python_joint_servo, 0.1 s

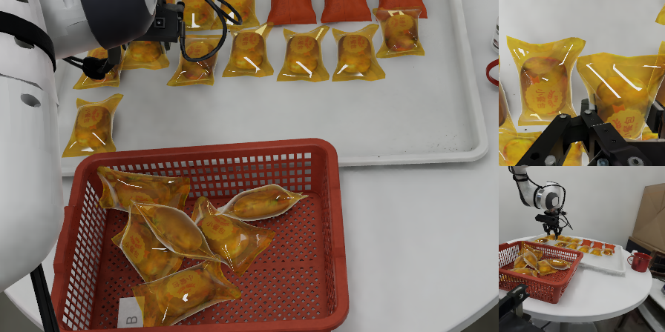R joints 17 66 -3 -71 8 151 2, 760 218 57, 20 12 -97, -15 99 9, 50. Camera -97 -209 855, 61 21 -76, 19 -97 -12
arm.servo_j([0.298, 1.157, -0.045, -1.245, 0.146, 2.630, 0.032])
arm.gripper.move(0.050)

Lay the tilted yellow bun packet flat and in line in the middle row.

arm.servo_j([0.310, 1.227, -0.061, -1.174, 0.135, 2.615, 0.043])
arm.gripper.move(0.010)
